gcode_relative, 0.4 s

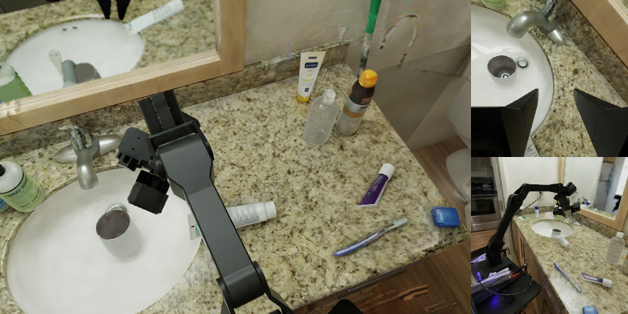R 525 -131 132, 59 1 -81, 40 -87 28, 47. Camera 146 0 758, 39 -35 -85, -67 -74 -1

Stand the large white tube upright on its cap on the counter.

G91 G1 X-19.2 Y-10.2 Z-5.4 A-3.3 B6.7 C2.7 S50.3
